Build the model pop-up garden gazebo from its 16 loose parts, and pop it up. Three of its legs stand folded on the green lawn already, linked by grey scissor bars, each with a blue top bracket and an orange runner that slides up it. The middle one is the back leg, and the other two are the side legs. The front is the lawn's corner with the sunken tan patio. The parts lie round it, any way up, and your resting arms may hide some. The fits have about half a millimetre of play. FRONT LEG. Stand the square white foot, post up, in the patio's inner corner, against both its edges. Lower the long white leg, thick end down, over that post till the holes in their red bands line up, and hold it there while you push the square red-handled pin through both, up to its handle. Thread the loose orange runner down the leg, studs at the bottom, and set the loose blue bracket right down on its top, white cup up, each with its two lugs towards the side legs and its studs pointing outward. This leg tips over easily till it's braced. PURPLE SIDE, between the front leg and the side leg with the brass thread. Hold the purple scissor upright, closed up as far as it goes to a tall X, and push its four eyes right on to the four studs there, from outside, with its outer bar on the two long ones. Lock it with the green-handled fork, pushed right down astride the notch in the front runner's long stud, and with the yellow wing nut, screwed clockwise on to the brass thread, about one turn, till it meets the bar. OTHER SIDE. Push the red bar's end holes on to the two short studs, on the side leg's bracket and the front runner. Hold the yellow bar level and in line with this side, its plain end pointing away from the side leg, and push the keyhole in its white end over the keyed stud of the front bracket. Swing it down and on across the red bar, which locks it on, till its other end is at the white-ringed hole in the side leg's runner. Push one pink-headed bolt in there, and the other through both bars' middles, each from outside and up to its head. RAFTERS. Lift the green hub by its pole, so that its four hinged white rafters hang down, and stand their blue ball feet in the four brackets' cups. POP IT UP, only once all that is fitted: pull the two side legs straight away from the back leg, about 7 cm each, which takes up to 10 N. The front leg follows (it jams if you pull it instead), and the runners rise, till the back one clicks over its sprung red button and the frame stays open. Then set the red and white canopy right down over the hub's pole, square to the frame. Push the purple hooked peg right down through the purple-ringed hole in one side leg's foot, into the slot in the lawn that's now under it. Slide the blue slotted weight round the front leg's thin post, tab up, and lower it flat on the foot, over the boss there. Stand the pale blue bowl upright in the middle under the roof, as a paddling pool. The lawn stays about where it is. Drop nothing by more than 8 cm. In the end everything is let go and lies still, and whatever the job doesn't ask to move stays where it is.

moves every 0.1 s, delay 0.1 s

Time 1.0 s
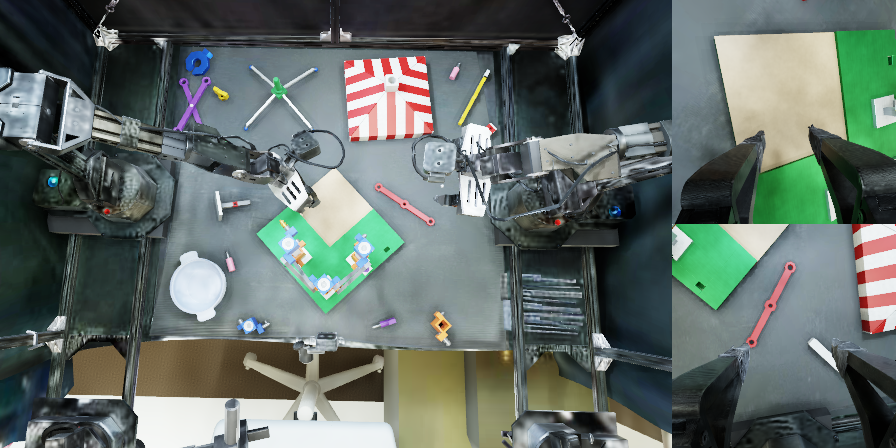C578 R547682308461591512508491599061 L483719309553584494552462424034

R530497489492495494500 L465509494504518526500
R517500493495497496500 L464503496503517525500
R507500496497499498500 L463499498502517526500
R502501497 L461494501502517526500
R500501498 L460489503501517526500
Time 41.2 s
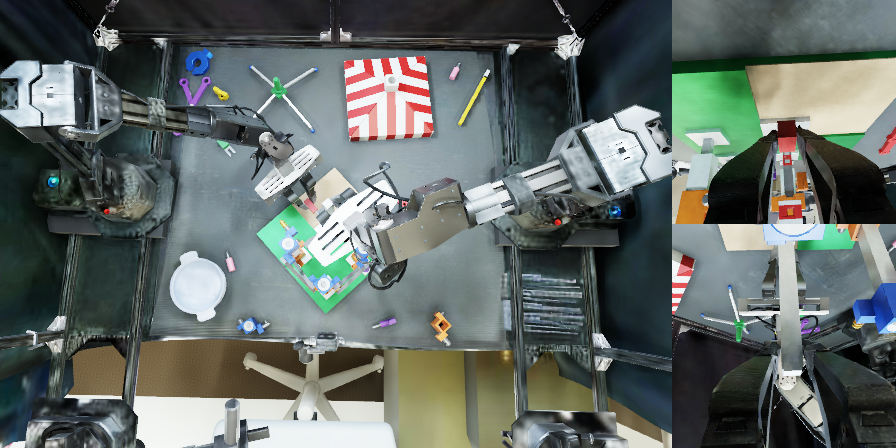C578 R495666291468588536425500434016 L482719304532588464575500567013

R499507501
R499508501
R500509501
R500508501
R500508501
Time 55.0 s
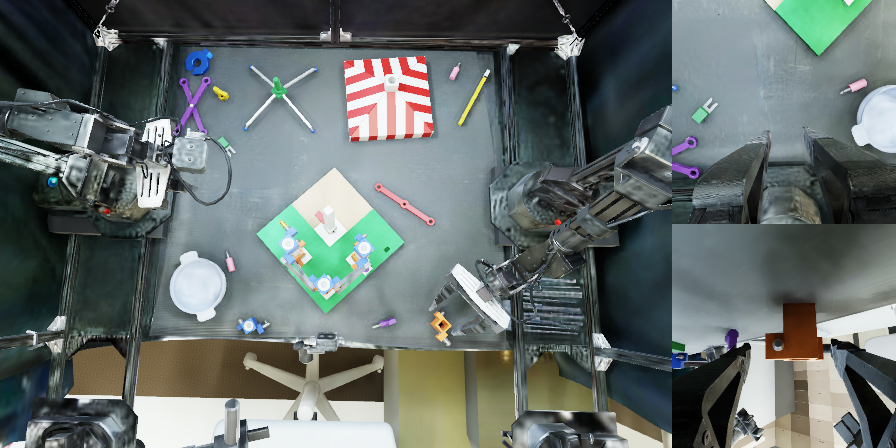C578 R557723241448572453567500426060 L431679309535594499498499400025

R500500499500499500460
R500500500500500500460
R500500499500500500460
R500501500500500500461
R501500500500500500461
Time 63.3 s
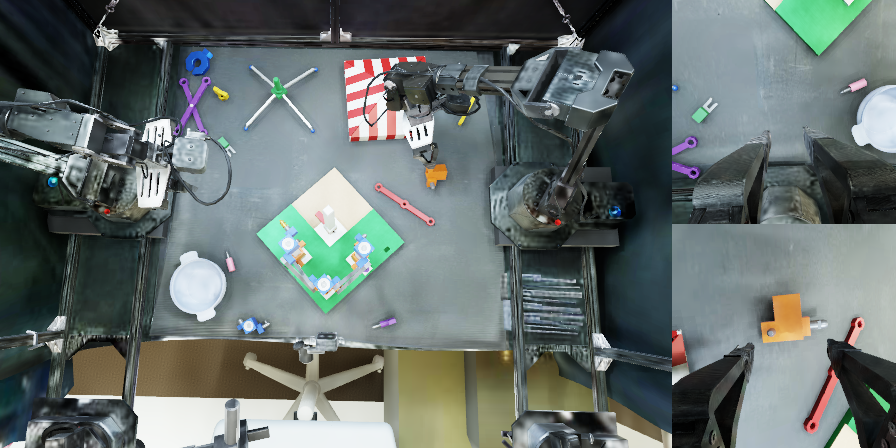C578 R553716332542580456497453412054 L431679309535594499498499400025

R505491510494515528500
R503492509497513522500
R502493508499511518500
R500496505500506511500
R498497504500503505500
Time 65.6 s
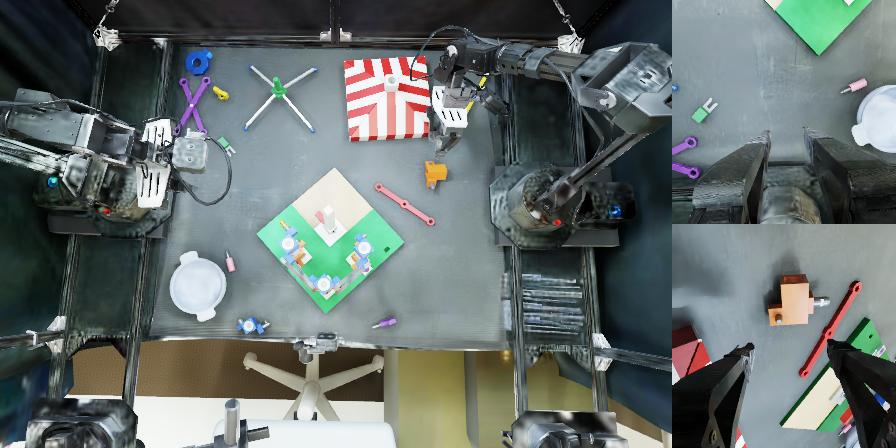C578 R555715336501585447501447415054 L431679309535594499498499400025

R502530479499495498500
R503526480498498498500
R505521484498499498500
R505517487
R505511490
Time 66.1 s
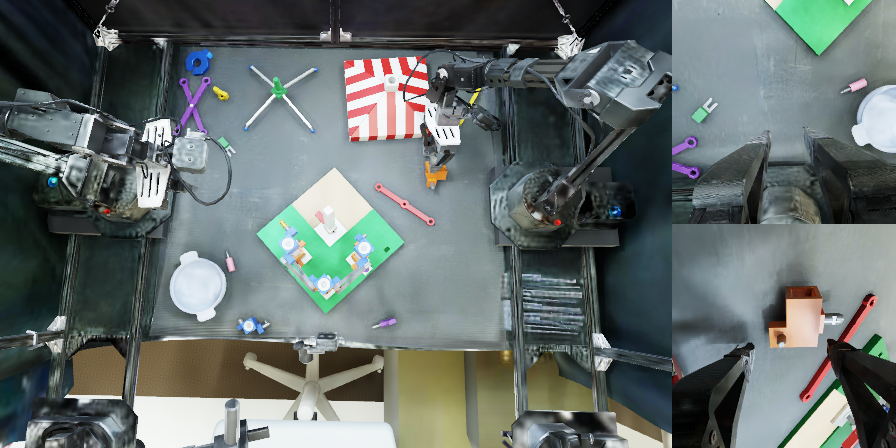C578 R554724331502585448504448415054 L431679309535594499498499400025

R505507491498499498500
R505506492498498498500
R505505493498498498500
R504505493498499498500
R505505492498499498500
R504504494
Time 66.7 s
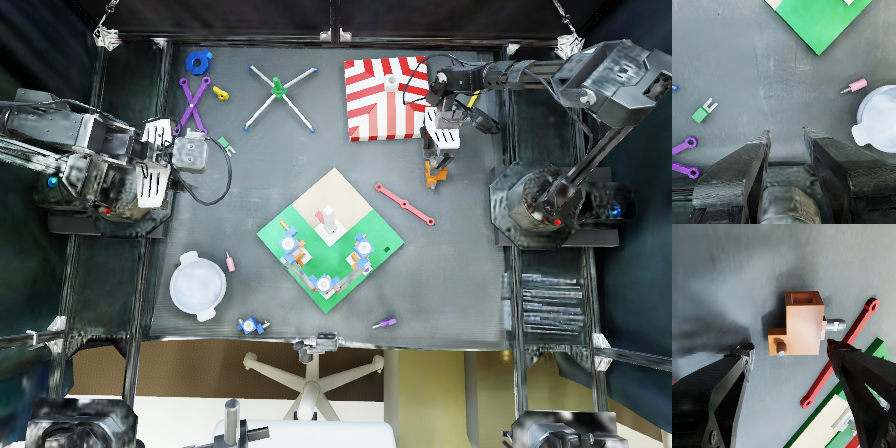C578 R555726330503585447504447415054 L431679309535594499498499400025

R503503496
R503503496
R502503496499499499460
R503503496499499499460
R502502497499499499460
R501502498500500499461
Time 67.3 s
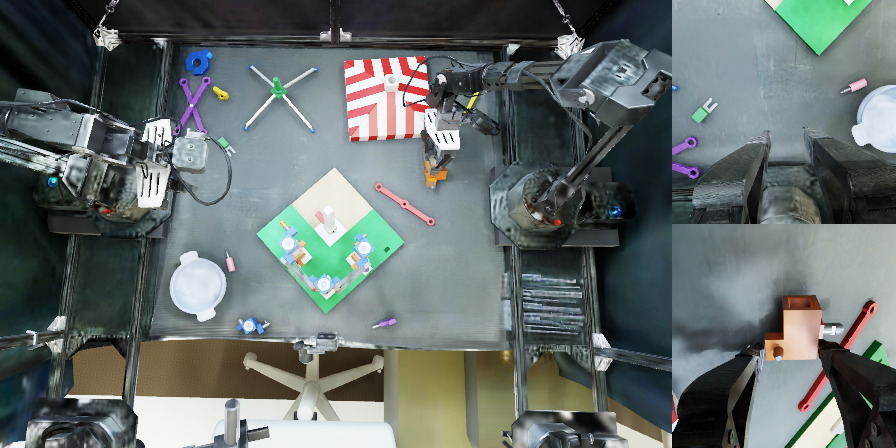C578 R555726329503585447505447416040 L431679309535594499498499400025

R500502499500500499461
R501501498500500499461
R502501499
R501501498
R501501499
hold
R501501498
hold
R501501498
hold
R501493499
R499486500
R497472499506494504490
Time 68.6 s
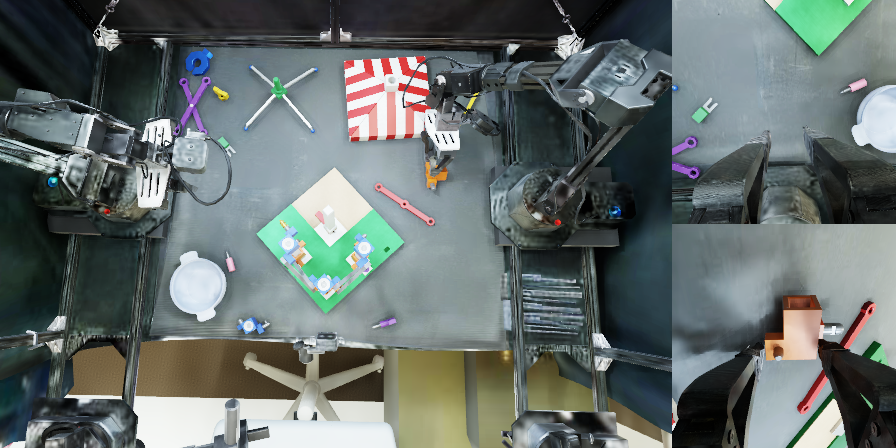C578 R555726328505584446504446416040 L431679309535594499498499400025

R493460502512490509490
R490463501518484514490
R489472500521481516490
R489479499522479517490
R488481500522478517490
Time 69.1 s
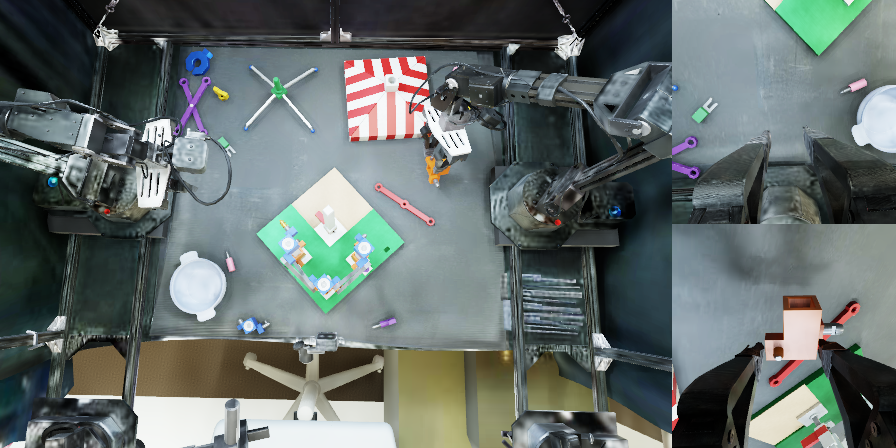C578 R553714328501594466528467410040 L431679309535594499498499400025

R488481500522478517490
R487480500522478518490
R486480500522477519490
R486479500521477519490
R485479500521477519490
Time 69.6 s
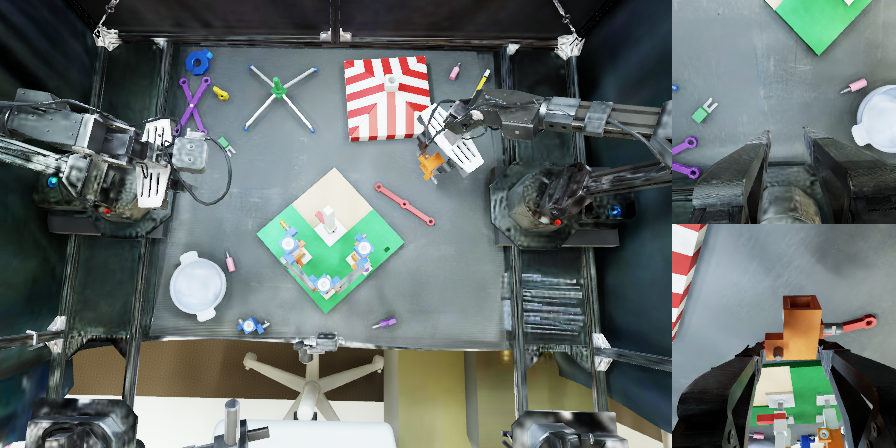C578 R548707326483598494561506421040 L431679309535594499498499400025

R484478501521477519490
R484477499522477518490
R483476499522477518490
R483475498522477519490
R482474499522477519490
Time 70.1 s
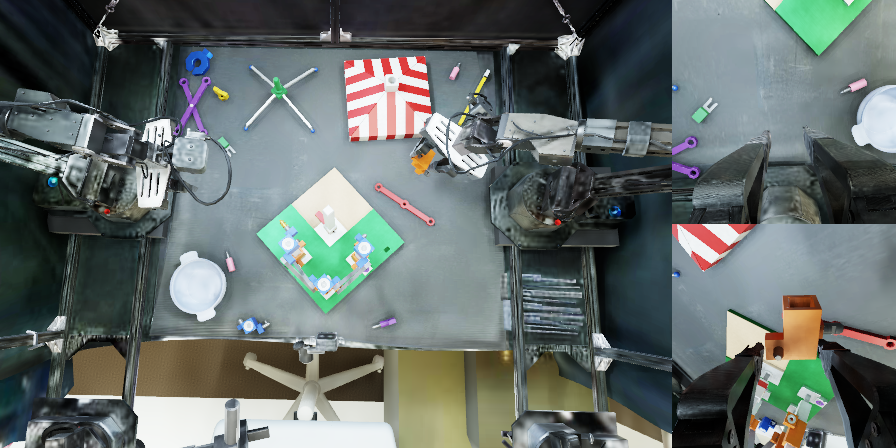C578 R542699325456589513577544454040 L431679309535594499498499400025

R481475497523477518490
R480474496523478518490
R479474493523477517490
R479475491524476517490
R477476489524476516490
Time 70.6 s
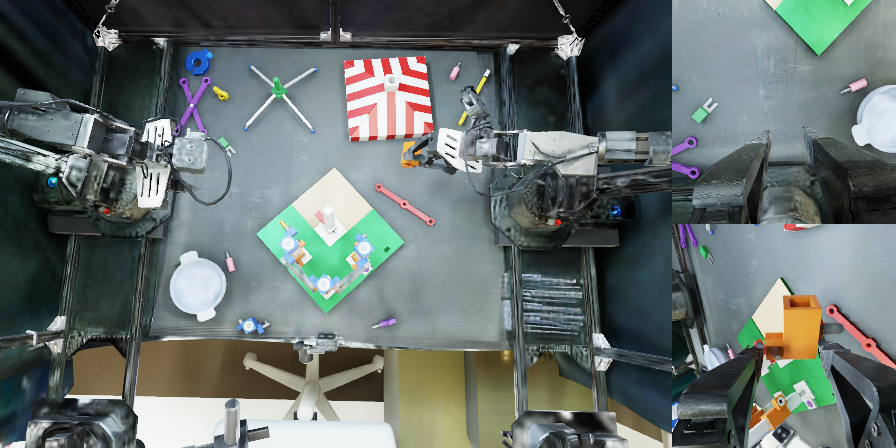C578 R535690323430569519570571499040 L431679309535594499498499400025

R476476486524475516490
R475477484524475515490
R474478483524476514490
R474479482524476514490
R473479481524476515490
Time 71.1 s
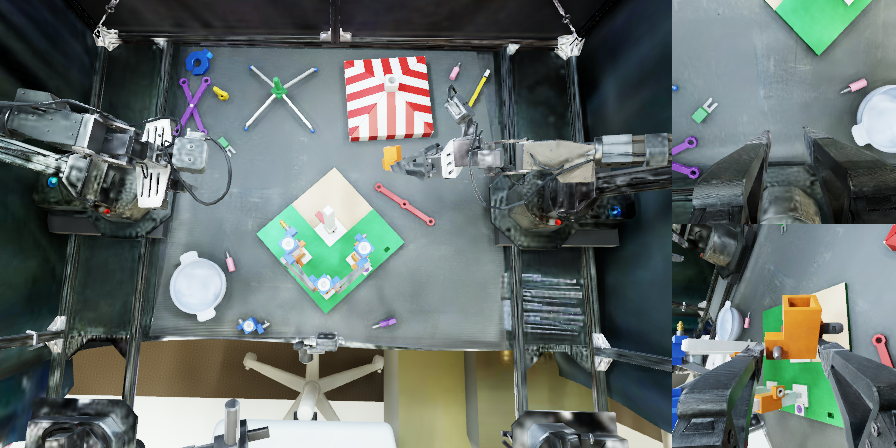C578 R525682316412547510546575548040 L431679309535594499498499400025

R473477480523476516490
R473476481522476516490
R472474483522477517490
R470471483522477518490
R470470483521476519490
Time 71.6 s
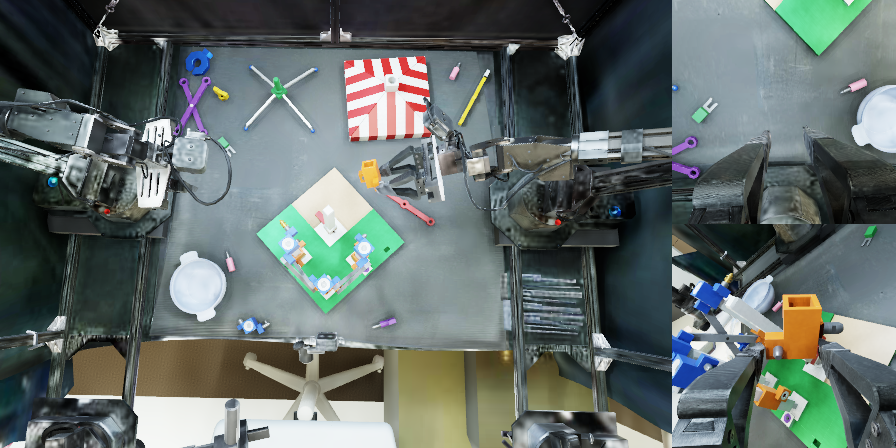C578 R515675306405528487507558581040 L431679309535594499498499400025

R470470483520476520490
R471470484518476521490
R472472484517476521490
R474472485516475521490
R475473485515475522490
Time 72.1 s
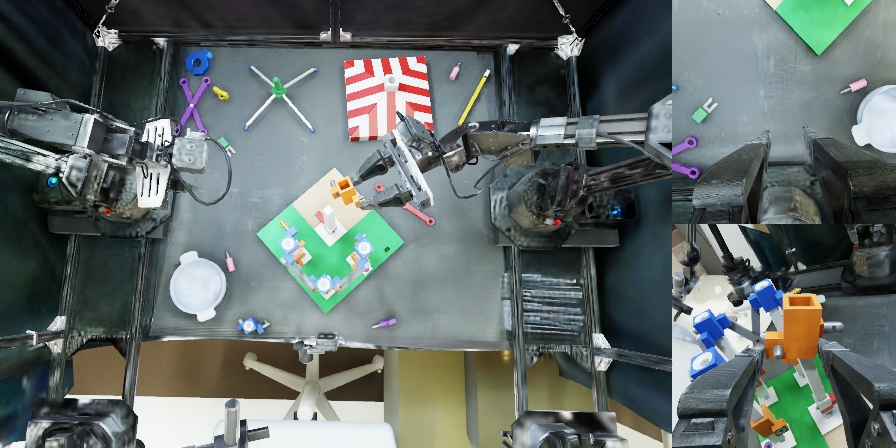C578 R504666296411512456461530587040 L431679309535594499498499400025

R478483489513478520490
R481492491511481519490
R487499497506488513490
R492502502503494509490
R494498506501498506490
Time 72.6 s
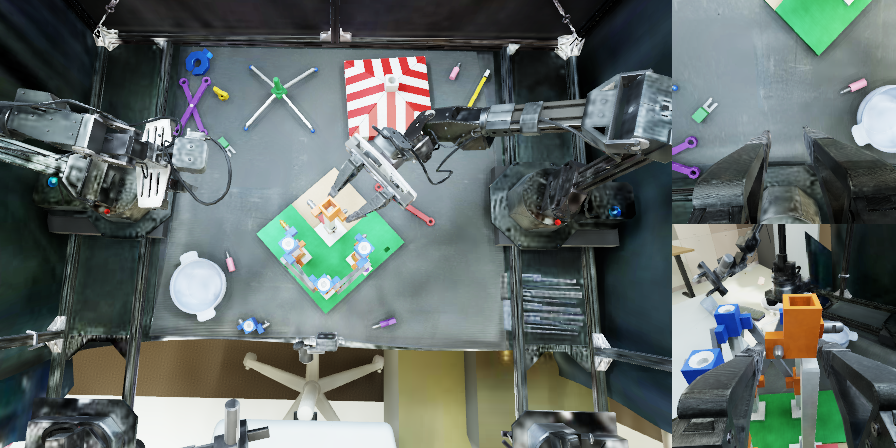C578 R498666289426503432432506574040 L431679309535594499498499400025

R495493506501500504490
R496491507500501504490
R495490507500502504490
R496489507500502504490
R495489507500502504490
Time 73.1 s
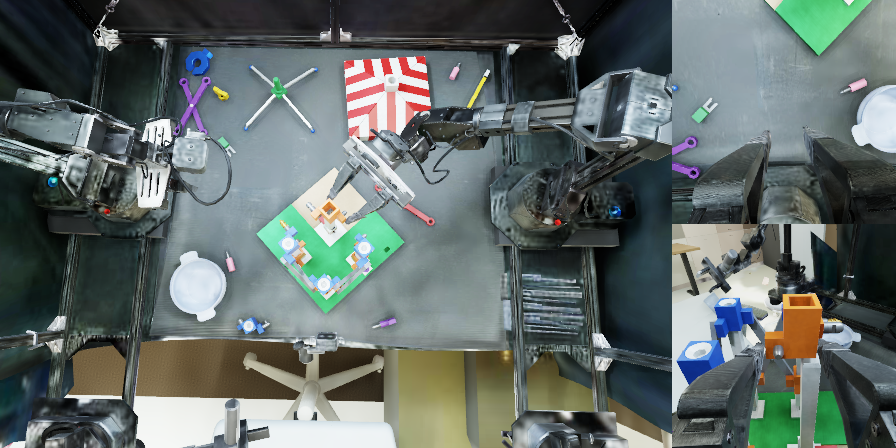C578 R497667289428502431431504572040 L431679309535594499498499400025

R496491506500501503490
R498493503
R499497501
hold
hold
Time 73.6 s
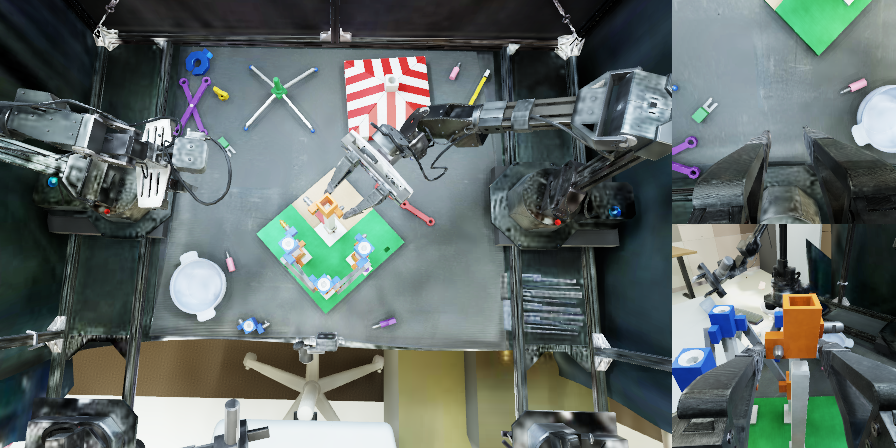C578 R496665291427500432432502573040 L431679309535594499498499400025

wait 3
R501502500501501500490
R501505501
R501506501
R501509501501501500490
R502512500
R502514500
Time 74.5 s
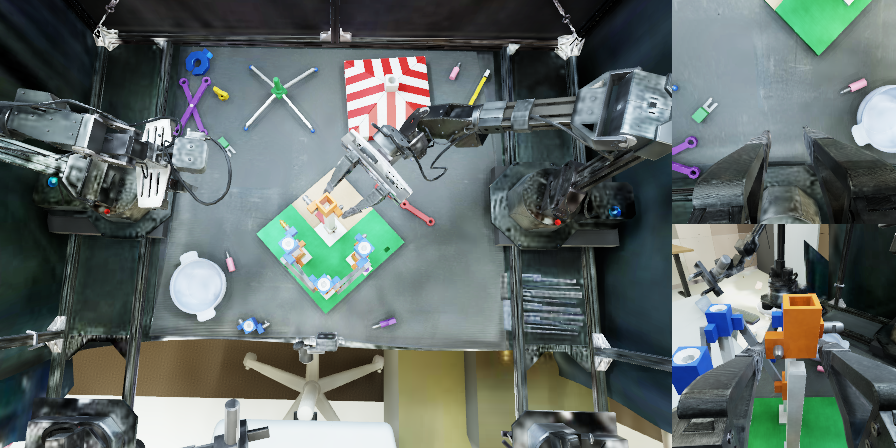C578 R496665291426500432432499574040 L431679309535594499498499400025

R502510500
R502508500
R502507501
R502507500
R502508500
R501505500
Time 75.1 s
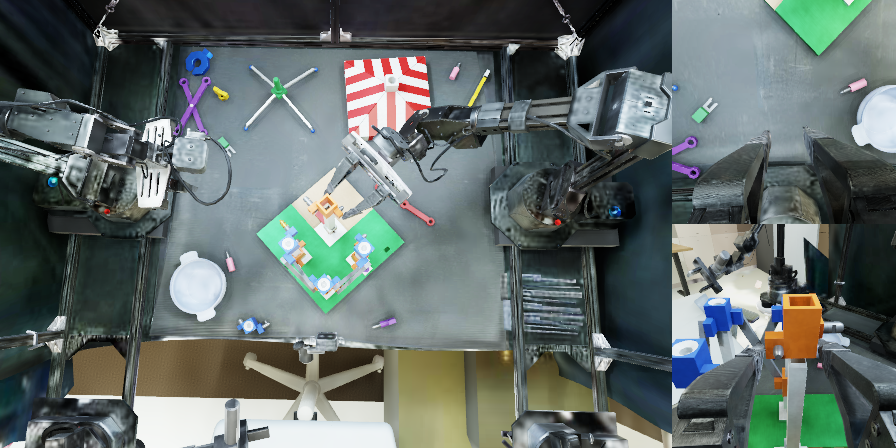C578 R496667291426500432432500574040 L431679309535594499498499400025

R501503500
hold
hold
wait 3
R500502499
R500503499501500500490
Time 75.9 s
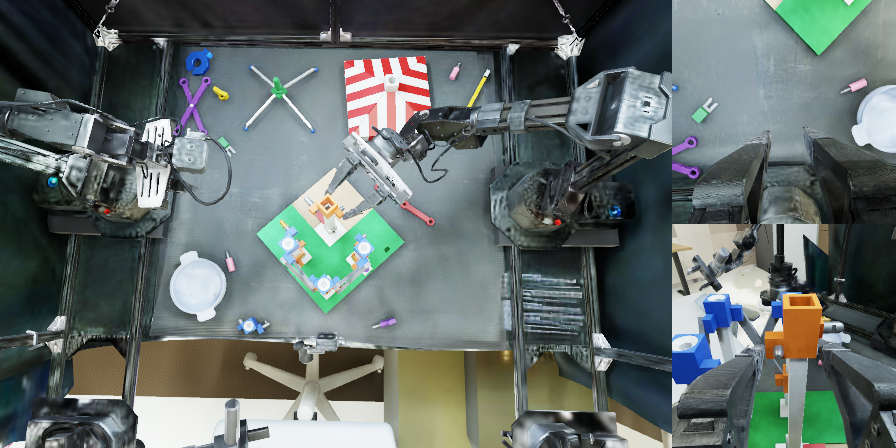C578 R496668291426501433433501574040 L431679309535594499498499400025

R499504499
R499504499
R499505500
R500505499501499499490
R500505499
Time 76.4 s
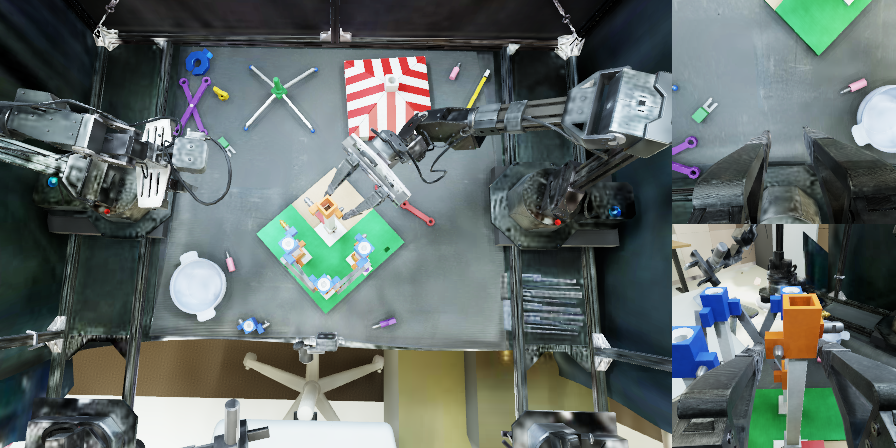C578 R496670291426501433433500574040 L431679309535594499498499400025

R500506499
R500507500
R500507499
R500507500
R500507500
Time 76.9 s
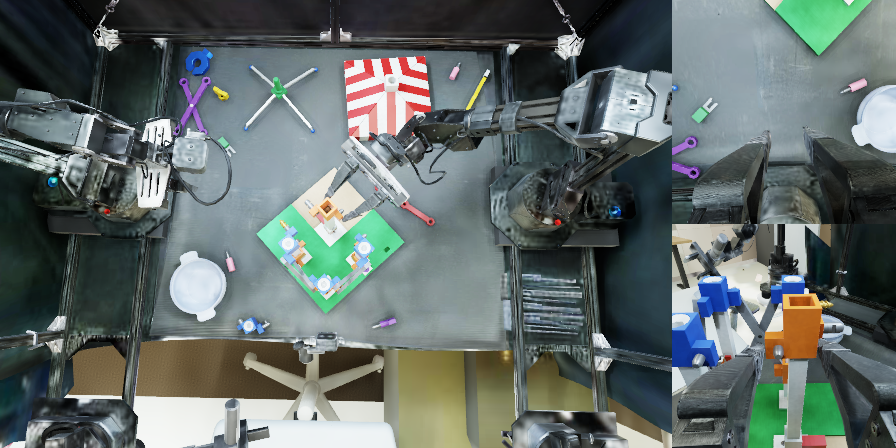C578 R496673291427502432432500573040 L431679309535594499498499400025

R500504500
hold
hold
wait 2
R500508500
R500517500
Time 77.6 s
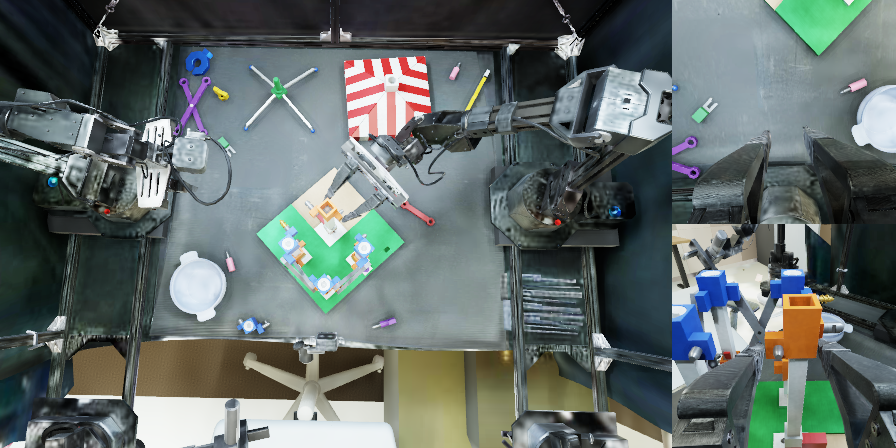C578 R496675291427502432432500573040 L431679309535594499498499400025

R500524500
R500524500
R501526499
R501529500
R501527499
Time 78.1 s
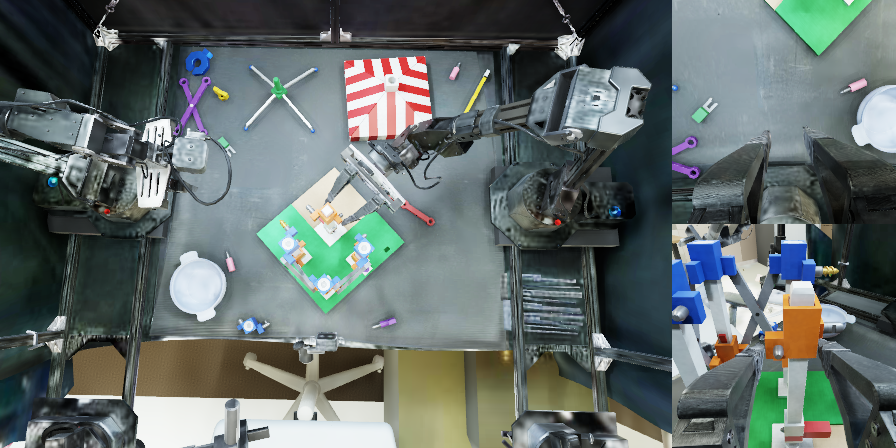C578 R496684291427502432432500573040 L431679309535594499498499400025

R501527499
R500526499
R501526500
R501525500
R501524499
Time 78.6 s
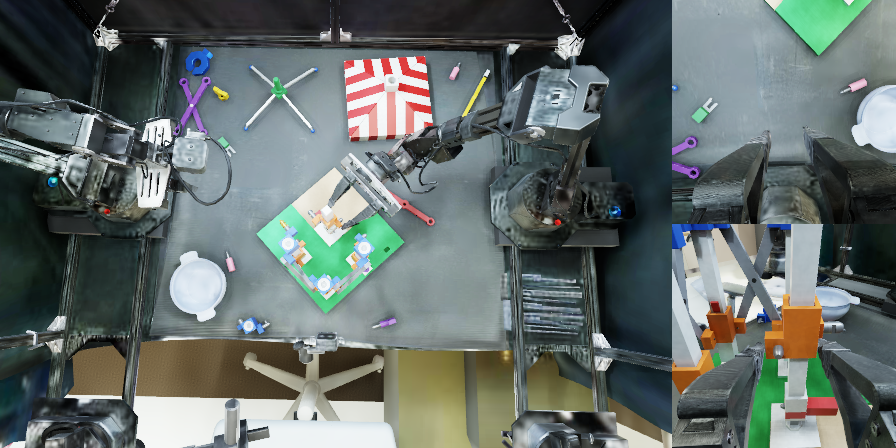C578 R496696291427502432432500574040 L431679309535594499498499400025

R500514500
R500512499
R499511499
R499511499
R499509499
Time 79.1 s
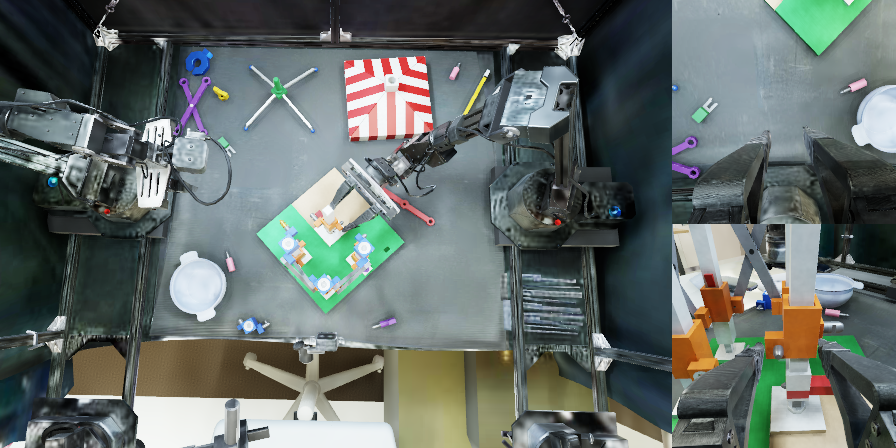C578 R497704291426502432432501574040 L431679309535594499498499400025

R499507499
R499506499
R499504499
R499503499
R499505499
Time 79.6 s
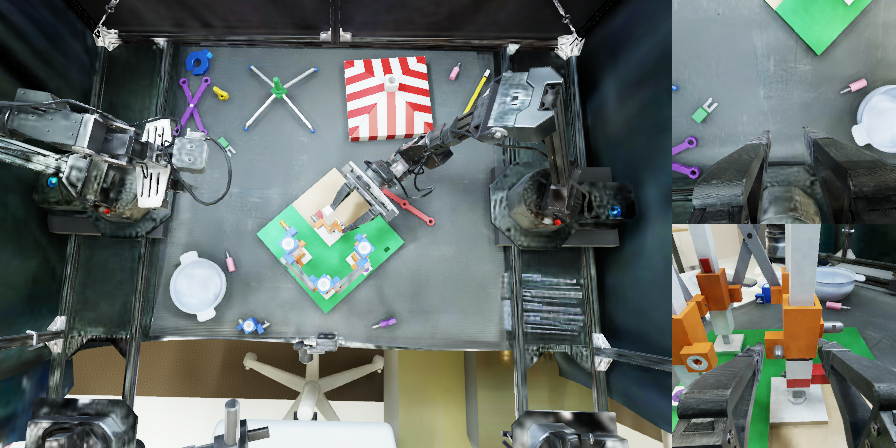C578 R497708291426503432432501574040 L431679309535594499498499400025

R499503499
hold
hold
hold
hold
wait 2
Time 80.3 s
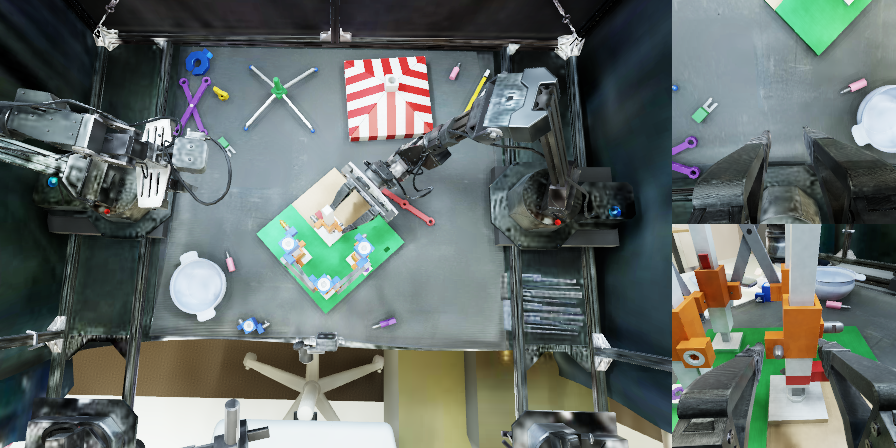C578 R497709291426502432432501574040 L431679309535594499498499400025

hold
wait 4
R499500499500500500518
R500501499500500500518
R500500499500500500516
hold
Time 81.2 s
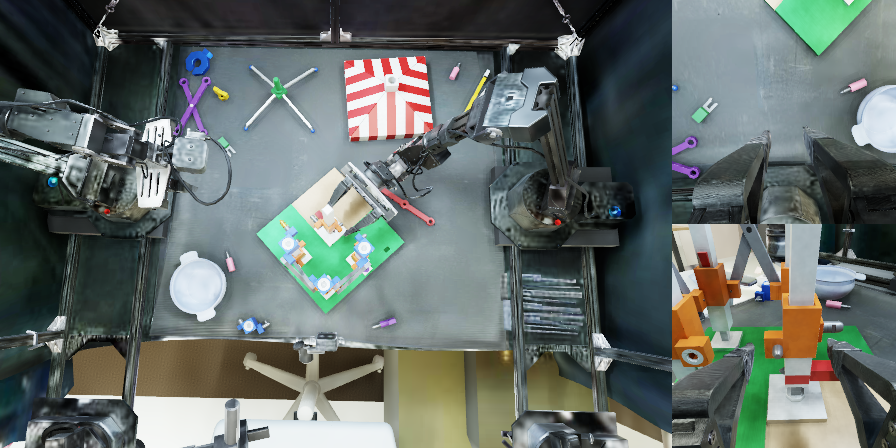C578 R496709291427502432432500573055 L431679309535594499498499400025

hold
hold
hold
R506499505 L504505489500500502525
R511500511 L507510477499500505525
R523497520505505496500 L512517459500499508514
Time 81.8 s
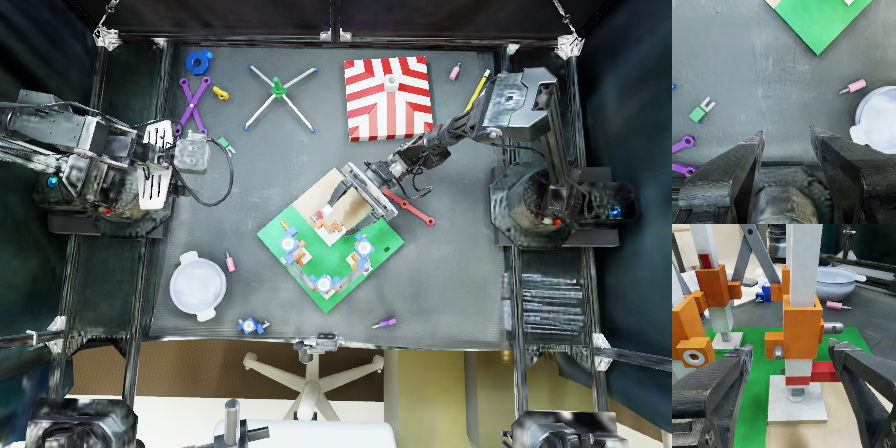C578 R497708292427502432432500573057 L432681307533594499499499400042

R533494525510510493500 L515521448501498510500
R535489522518515490500 L516523441503497508500
R534488516523517487500 L516522441504495506500
R535488512525519486500 L516522441505492504500
R538488510525520487500 L516523441505490502500
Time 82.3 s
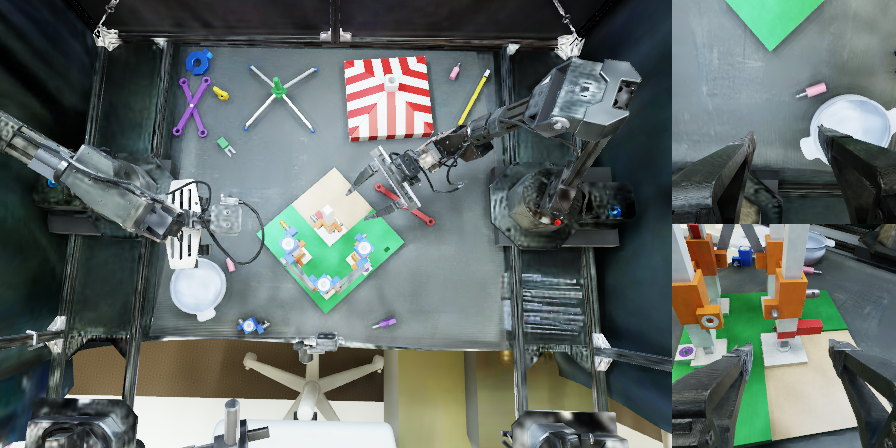C578 R509706301417526450447491584057 L436692283518598503507502400049

R541488511523520487500 L517523441504488499500
R544488513520521487500 L517522441503487496500
R546488515515521487500 L517522441501485494500
R546489514511520487500 L517521440500484493500
R545488515505520486500 L516519443498484492500
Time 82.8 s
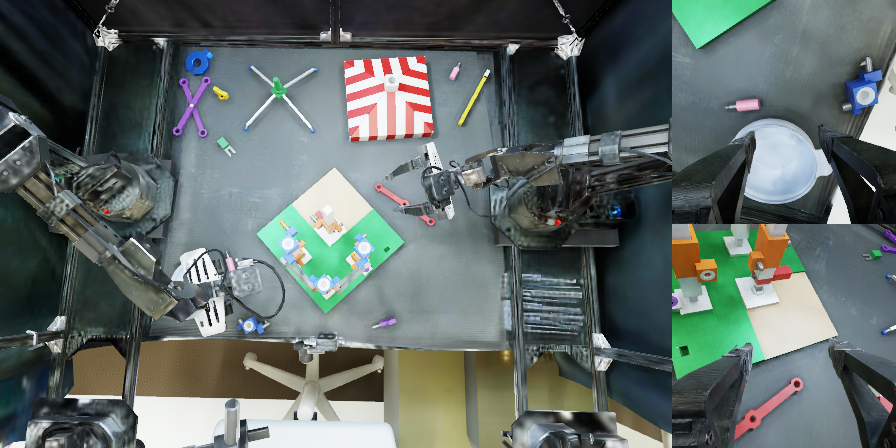C578 R527698306415551490470469590057 L442704257517598513530507405049

R544490512500520485500 L514517448497485492500
R542487506494518482500 L511511459497489493500
R540483501491516480500 L509507469498492494500
R535476493487515476500 L507499482498495495500
R533472488486513473500 L504495492498498497500
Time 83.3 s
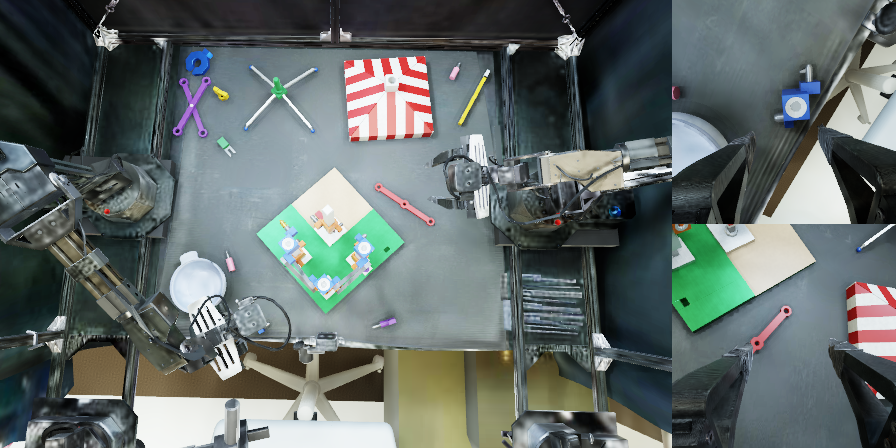C578 R545692310430571510491477597057 L445714239521597515548503412049

R529473486487511473500 L503493497
R525476487488509474500 L503492497
R518482489491506478500 L503491498
R512485493493505483500 L503492498
R505491497496503490500 L503493499
